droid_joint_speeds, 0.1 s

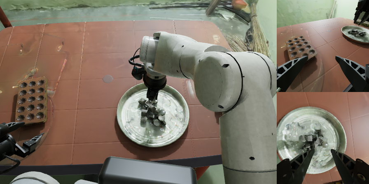R joints -152 102 113 -68 97 29 43, 465 2 86, 0 0 -100, 100 -9 0, 50. L joints 131 -75 -150 -121 -9 30 -70, 251 412 103, 75 -29 -59, -36 -93 1, 82. Camera 5 2 856, 51 7 -85, 14 -99 0

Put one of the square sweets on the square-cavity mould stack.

[-0.39, 0.15, 0.19, 0.47, 0.99, 0.98, -0.69, 0.51, 0.00, 0.00, 0.00, 0.00, 0.00, 0.00, 0.00, 0.00]
